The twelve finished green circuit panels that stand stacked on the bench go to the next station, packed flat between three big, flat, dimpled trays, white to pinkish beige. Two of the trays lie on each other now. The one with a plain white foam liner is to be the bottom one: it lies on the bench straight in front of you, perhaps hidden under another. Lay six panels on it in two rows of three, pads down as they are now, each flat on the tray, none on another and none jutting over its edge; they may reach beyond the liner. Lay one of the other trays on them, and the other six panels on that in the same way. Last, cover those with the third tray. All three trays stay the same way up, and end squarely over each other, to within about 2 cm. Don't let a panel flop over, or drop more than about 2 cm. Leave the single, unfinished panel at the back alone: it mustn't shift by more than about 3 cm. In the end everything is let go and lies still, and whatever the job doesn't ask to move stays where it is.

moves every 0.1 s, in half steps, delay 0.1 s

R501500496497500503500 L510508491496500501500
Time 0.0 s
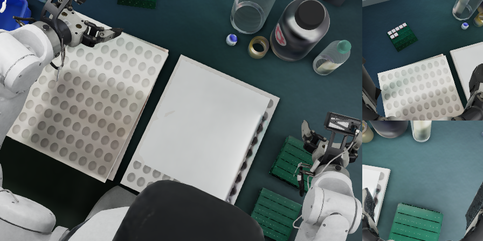C581 R585769295522555580597498475121e554762174 L453730352551558563578500437121e385740259

R501502489493500506500 L518516482490498501500
R506498484490502509500 L533528470484498502500e476474511
R507498479487502512500 L543536463480498504500e469464515
R509496479487502512500 L544544456479500506500
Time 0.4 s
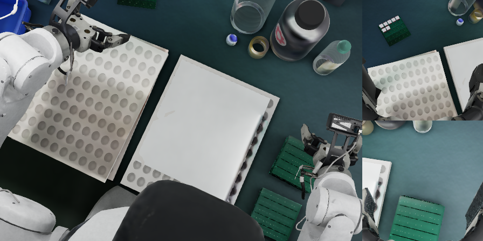C581 R585771291518563575597503475121e556762176 L459735347549566557580494440121e383738261

R509496479485502513500 L546542456478500504500
R509496479485500513500e550486507 L548538457480498502500e489474528
R509496479487502512500e560480498 L548536457480498502500e487466533
R512502476484502511500 L542540459481498505500
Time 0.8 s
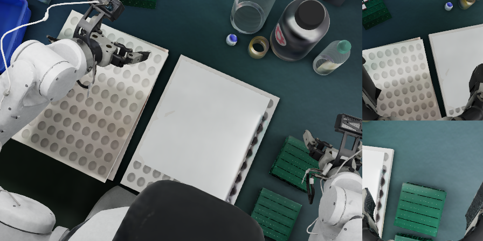C581 R585770287512572569596510473121e561761178 L467743339547574548581486443121e382734265

R506504477483500513500 L546540458478498504500
R509504479485502513500e570466490 L550538457478500502500e514486535
R510504478485502513500e589450477 L549538459478500502500e510482537
R512508476482500511500 L541540461480498504500
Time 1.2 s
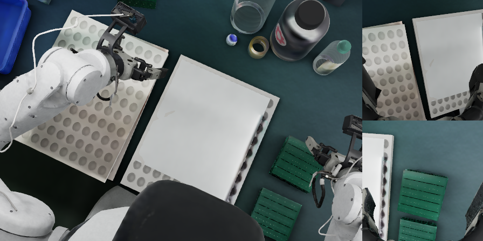C581 R585771282503581559594518471121e574754176 L478753329544582535582478447121e385732272

R512508476482500511500 L544540458478498504500
R510510476485500513500e561450487 L548540457478498502500e530498531
R510512478484502511500 L549538459480498502500e526492532
R510516478482502511500 L543540461480498504500
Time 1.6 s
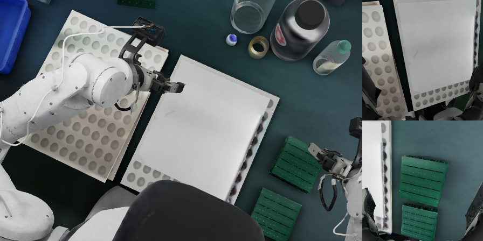C581 R586773277495586551592524469121e586746174 L486760321543587524584472453121e390732276

R505516482483500513500e544456500 L547538460478498502500
R508518485482502511500e540456503 L547542460478498502500
R509520489484502511500 L542542463480498502500e532504518
R507512494490500507500 L524528476486498502500e514490519
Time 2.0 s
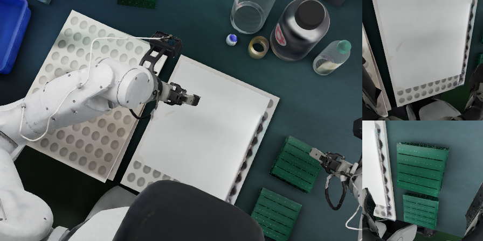C581 R587777274487591540589529465121e593739174 L494769313541591511585466459121e397734280

R504510499493500506500e521474502 L514528490493498504500
R504512499495500504500e523470500 L514532490494498502500
R507514496494502502500 L516532485494500500500
R504510499 L513528486494500502500
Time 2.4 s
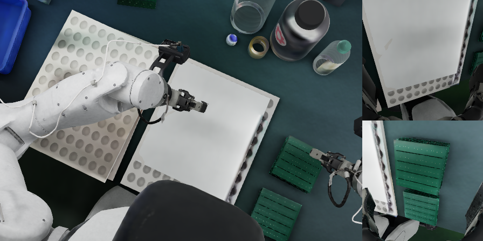C581 R587779273483592536588531464121e596735175 L498775310540592505586465462121e400735281

R502508499e516476498 L506524492e501498504
R500506500e522468496 L503522495e497496503
R507506496 L497518503
R506506498 L498514501
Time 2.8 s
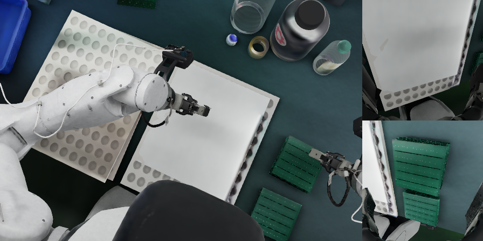C581 R587781273482592535588531463121e599731174 L499780309539592504586465463121e400735281

R504506499 L499516498
R502506499e518470499 L501516496
R502506499e520464498 L501516496
R509502495 L501510498
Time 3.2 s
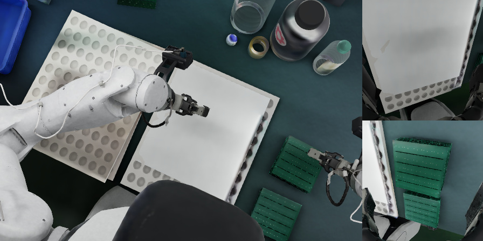C581 R587782273482592535587531463121e600729174 L499782308539592504586465463121e400736280

R504500499 L501506498
hold
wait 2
Re513474501
Re525446501
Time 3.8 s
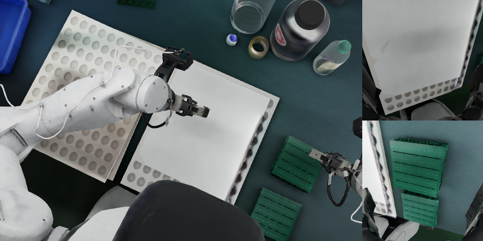C581 R586782274482592535587532463121e602724174 L499783308539592504586465463121e400736280

R505500496e530432504
R506500498e529428506
R508498500e527422509
R517492501e525414507
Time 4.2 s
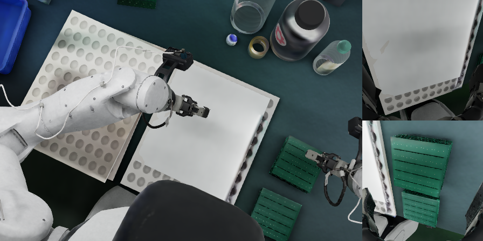C581 R585783273481593533589530465121e606715175 L499783308539592504586465463121e401736280

R520488503502506501500e524404510
R520488503502508501500e522400512
R521488500502510501500e519410507
R527488499502510501500e515418502
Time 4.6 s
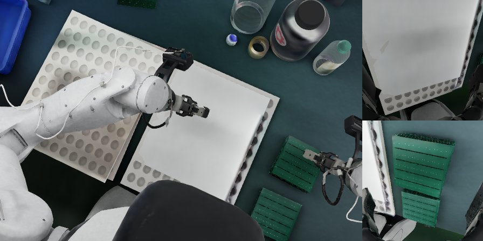C581 R584783273481593532589530467121e608710177 L499783308539592504586465463121e401736280

R530490496502512501500e512426497
R532490495502514501500e510436493
R532490495504514501500e507446490
R532490495505514503500
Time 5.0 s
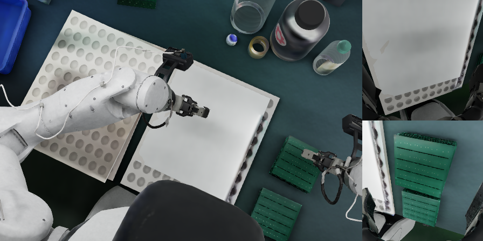C581 R584783274481593532590530467121e609706179 L499783308539592504586465463121e401736280

R522494496502510501500
R518496497502510501500e502474493
R513496496502508501500e502476493
R514494498502508501500
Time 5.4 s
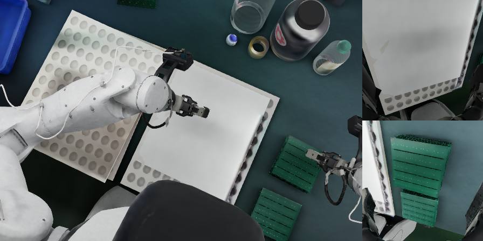C581 R586783273482593533589529466121e610703178 L499783308539592504586465463121e401736280

R512496497503510503500
R512498497501510504500
R509500495
R505502496
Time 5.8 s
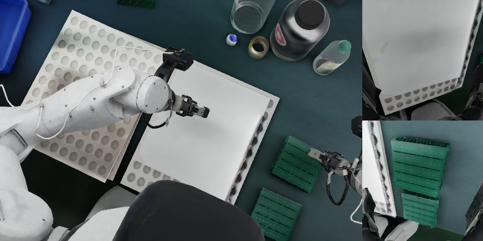C581 R587782274482592534588531464121e610701177 L499783308539592504586465463121e401736280

R505502496
R503502497
hold
hold
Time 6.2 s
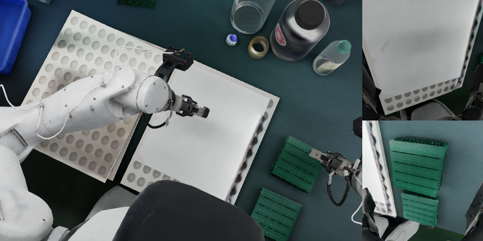C581 R587782273482592534587531463121e610701177 L499783308539592504586465463121e400736280

hold
Le490478517
Le483454534
L494498508e480440541
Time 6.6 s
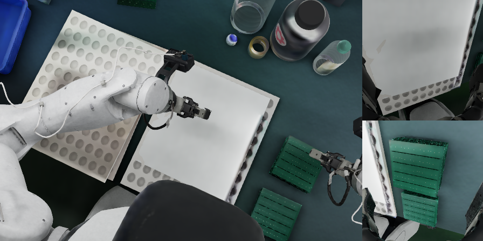C581 R587782273482592534587531462121e610701177 L500783307540592503586464463121e400733283

L495498505e485436542
L492502509e485428544
L489504512e488420545
L487504514e491418542
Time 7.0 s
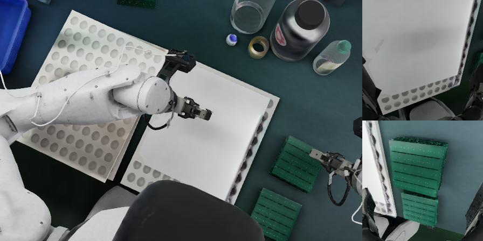C581 R587782273482592534587531462121e610701177 L501782307540591502585463462121e398725288

L488504510
L488504508
L493502504
L494502502
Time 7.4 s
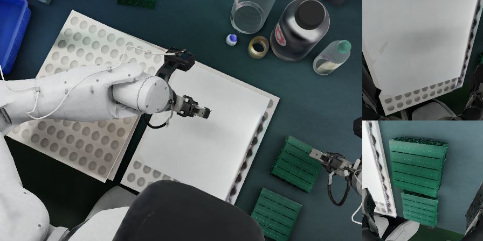C581 R587782273482592534587531462121e610701177 L500783308539592504586465462121e397718292

L498502499
L498502494
hold
hold
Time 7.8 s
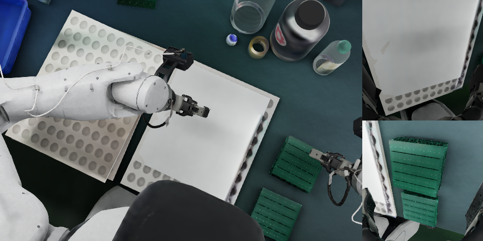C581 R587782273482592534587531462121e610701177 L499783308539592504586465463121e397716293

hold
hold
hold
R500486500 L502486499
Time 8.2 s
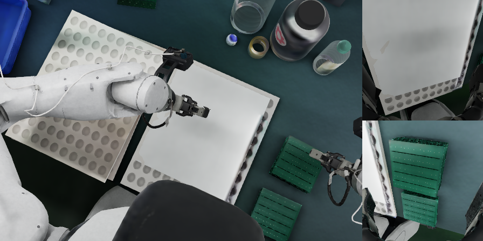C581 R587782273482592534587531462121e610700177 L499783308539592504586465463121e397716293

R500474500 L504472499
R496474499501498502500 L528474490498502501500
R495484497499498502500 L551484481496504501500
R496498495497500503487 L565496471494504502488
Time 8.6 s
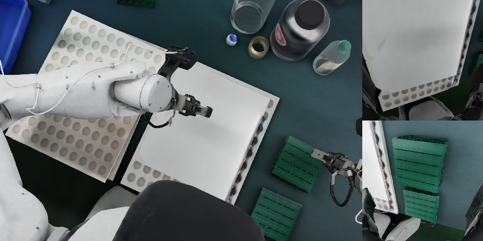C581 R587778272481592533587531462121e610700176 L504779306539592502586465462121e401716295

R495506495497500503487 L563508474494504502488
R496512493495500505481 L563514472494504502482
R493518491495498505488 L559516473497504503488e565502515
R496520493495498504483 L561514472496504501483e565498515
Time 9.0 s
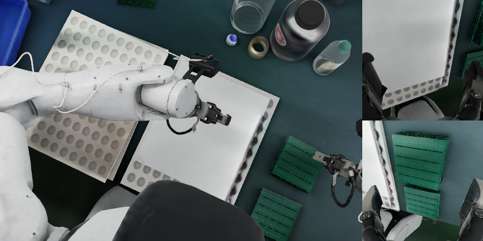C581 R587780271478593531586533461099e610700177 L517781301538593497585464462100e414719298

R494520493495500504488 L560514477497504503488
R492518494495500504483 L559516475495504504483
R494518493495498504488 L561516472495504504489
R495518495495498505483 L560516470495504504483
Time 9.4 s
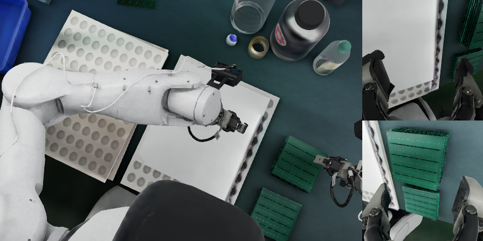C581 R587783270477593529586534461081e610701178 L528784296536593494585465460082e426719299

R495520495495500505488 L560516470496504501488
R494520493495500504484 L560516470496504501483
R494520493497500503489 L560516470495504504489e569490493
R495518495497498503483 L560516470495504504484e571486492
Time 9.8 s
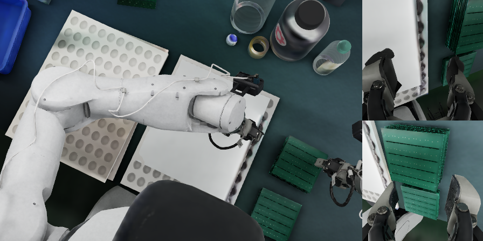C581 R586786269474593526584535459059e610702179 L541787289534593489584464460059e441720297

R495520495495498504488 L560514479499504502488
R493520496495500505483 L559516473497504503483
R495518495495500505488 L556514471494504502488
R497512497497498503493 L536508481496502501494
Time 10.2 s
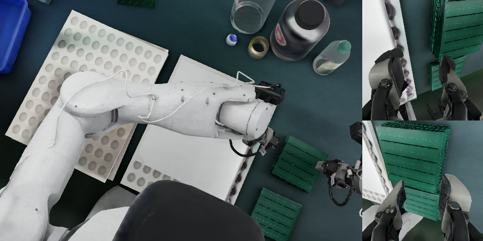C581 R586789268471593524583537459041e610702181 L552790285533593486584465458041e452719295

R495510497 L529508485
R495512497496500501500 L531508483499502502500e540484487
R495512497 L532508481e540480487
R495510497499498502500 L525506493501502502500
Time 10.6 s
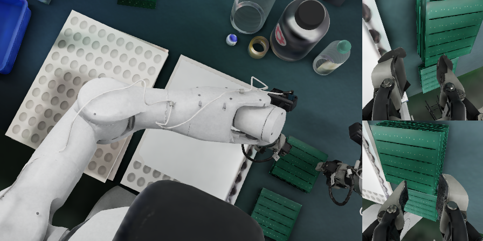C581 R586791268470593522583537458037e610703182 L559792281532594484583465457038e461717291

R495508497 L519506493
R496506499499500502500 L516504489
R496506499 L514504490498502501500
R496506499 L514504490
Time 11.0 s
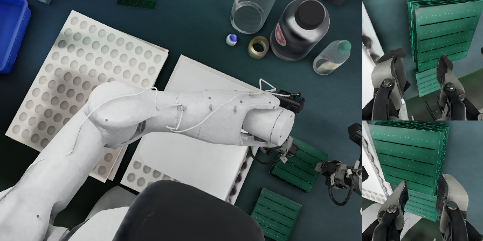C581 R585792268469592522583538458037e610703182 L562793280531594484583465457038e465716289

R496506499498500501500 L512502492
R496504499 L512502492
R496504499 L510502493e517484495
R496504499 L507502494e512484499
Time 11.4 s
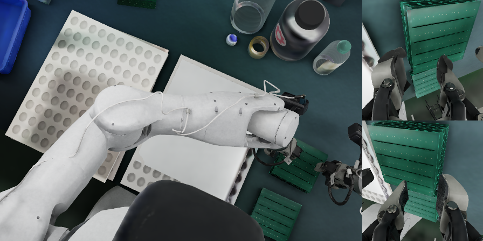C581 R585793268469593522582538458037e610704182 L564793279531593482583464457038e467716288

R496504499
hold
hold
hold
hold
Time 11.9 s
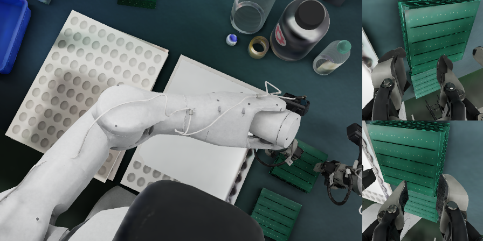C581 R585793268469593521583538458037e610704183 L565793279531594483583465457038e469714287

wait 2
R498512501 L501510498498502501500
R498522501498498501500 L501522498
R496528499 L499530498
R496530501 L498534494
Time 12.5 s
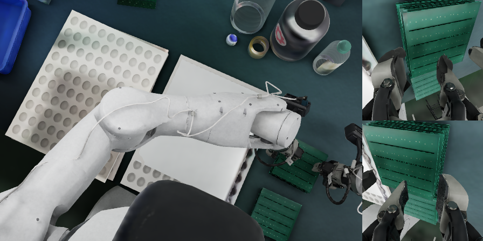C581 R585796268468593520583538458037e610705184 L566796279531593482583464456038e470715286

R498522501 L498524494
R498512499 L499516496
R495504504 L505508496
R489502505 L510504493
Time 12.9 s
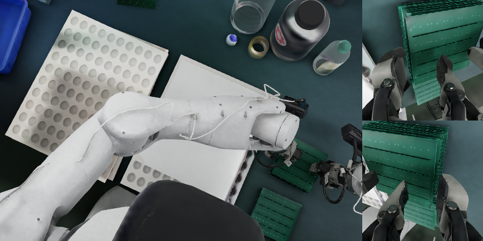C581 R584800268468593520583537458037e610706186 L566800278531593482583464457038e471716285

R488500508 L510502491
R485498506 L508502491
R489496505 L505500495
R490492503 L502496493
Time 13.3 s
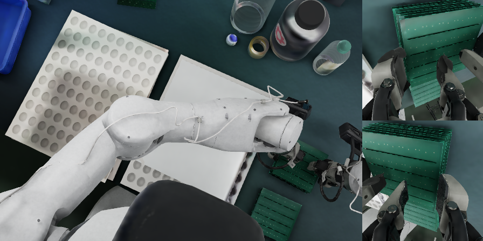C581 R583800269469593520583537457037e610706186 L568800277530594482583465457038e473716283

R488482503 L504486493
R487472506 L506476492e504480507
R490478507 L507480494e504482507
R490488507 L505490496
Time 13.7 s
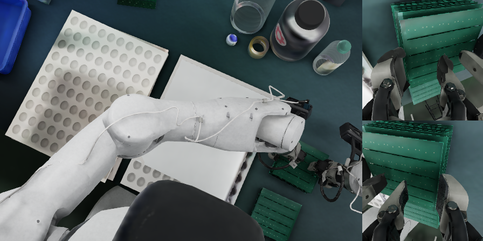C581 R583798269469593520583536457037e610706186 L568797277530594483583466457039e473714284

R489492505 L504496493
R489492505 L506496492
R489492505 L506496492
R489494505 L506494492
R489494505 L506494490
R489494505 L506496490
R478494504 L495496491
R470494504 L485496490
R451494502 L466496489
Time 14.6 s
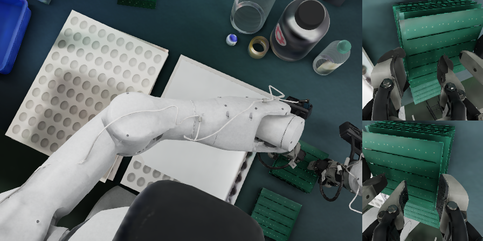C581 R581798269470593520583536457037e610706186 L566797278530594483583466456039e470714286

R438496501 L453498488
R426496502503496503500 L442498487
R421496502503494503500 L436498487
R419496500501494502500 L434498486
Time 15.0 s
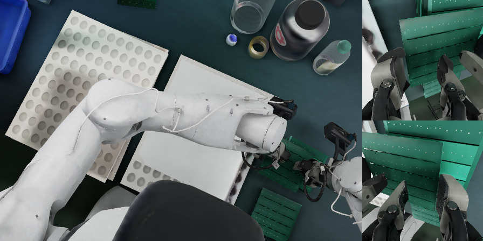C581 R571798269469593520583536457037e610707187 L556798277530594483583466456039e461715292

R419496500 L434498488e438492532
R419496500503496503500 L434498488498498499500e440486530
R419496500503494503500 L435496490
R416496499501494504500 L434498488
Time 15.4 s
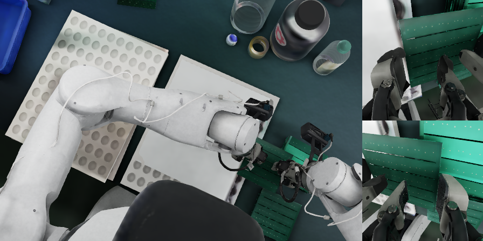C581 R557798268470593520583536458037e609709190 L542798277530594483584466458039e448715298

R417496501 L434500488
R416498499 L434502488
R416498499503494503500 L434504488e444480516
R418500498503494503500 L434506488498500499500e448474515
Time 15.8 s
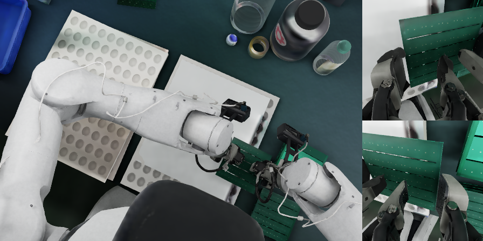C581 R543799268469593519584536458037e607713195 L528799276530594483584466458039e435714301

R417500501 L435502490
R417500501 L435502490
R419500500e482518545 L435504490498500499500
R419500500e480516547 L436504487
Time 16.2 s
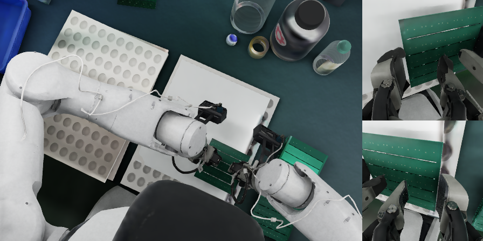C581 R529801267469593519584536459037e604718202 L514800275530594484584466459039e424710303

R421500500501494502500 L436504487e448474500
R420500498501494502500 L436504487499500496500e450470500
R419500500503496503500 L435502491
R419500500504496505500 L435504490
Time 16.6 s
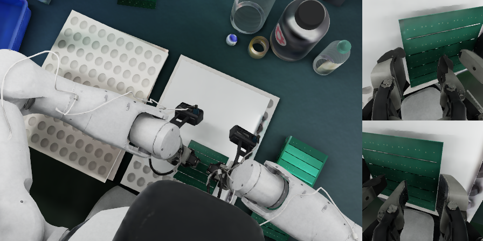C581 R515803267469593518585535460037e599723211 L500802275530594484585466459039e412706302

R421502500e469504559 L437504489498498499500
R423502499e465496566 L438502488
R424500503 L440502492
R424502503502496501500 L439502490
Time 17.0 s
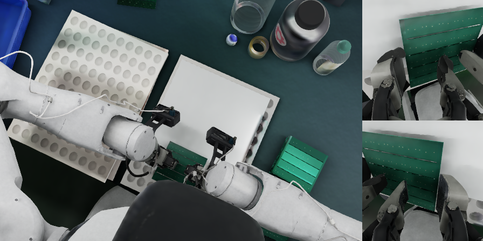C581 R499804266469593519585536461037e592726221 L484804274531594484585466460039e400703299

R425504500e454510549 L441504490
R452500501e473494537 L468500490
R468502503 L483504492
R468508505 L484510494
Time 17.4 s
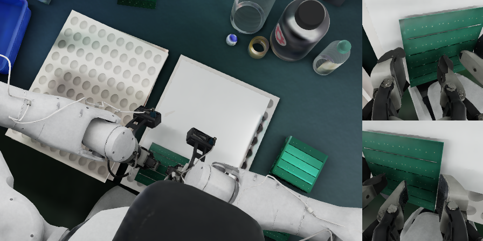C581 R490806266469593518585536462037e585727229 L475806273530594484585466460039e392700296

R471508502e481488528 L488510493
R484506501e490472530 L498508492
R499500504 L503502497
R505498503 L498500499
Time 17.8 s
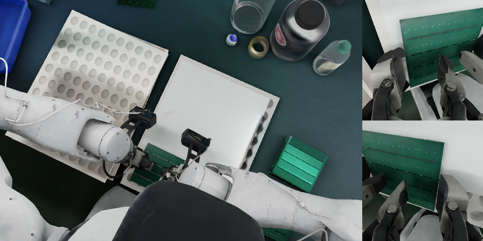C581 R487808265468593518585537462038e583725232 L472808273530594484585466461039e391700295

R509498502 L494498502
R514498498e507460517 L488498503
R512490499e507450525 L489490505
R513482501 L490484503
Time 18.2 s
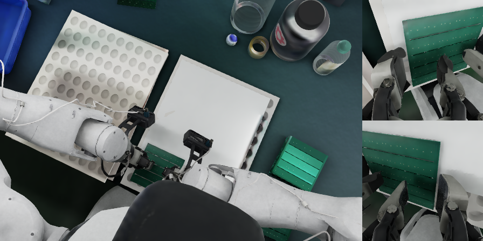C581 R489808264467593518584537462037e584720234 L471807274531593483585464460038e389699294

R506472500 L495474504
R506468498e506458515 L492470502
R503478503e502462516 L496480501
R504490505 L499494502
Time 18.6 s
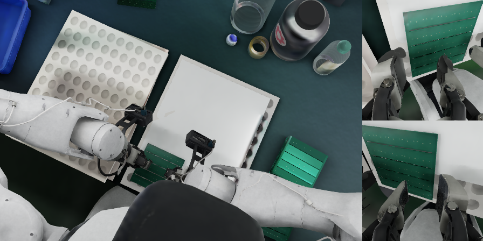C581 R490803264467593519585538462037e585715236 L470803274532593483585464460038e387697293

hold
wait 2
R513496502 L513498501
R528496502 L528496502
R553496504e528454488 L552496502
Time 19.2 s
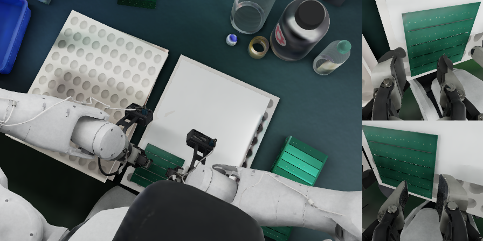C581 R492803264467593519585538463037e587710236 L472802274531594483585465461038e389698294

R568494504e534444482 L565496502
R579494507 L571494501
R576494505 L571494503
R574494504 L573494502
